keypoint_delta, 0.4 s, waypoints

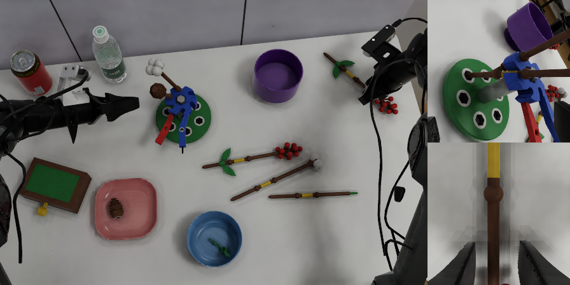R 370 995 509, -14 98 15, 75 1 66, 30. L -187 902 429, 82 44 36, 55 -75 -36, 85. Camera 1018, 0 94 35, 100 0 0

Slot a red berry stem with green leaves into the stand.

R495510501497499500503499507 L500501499500499501500499502
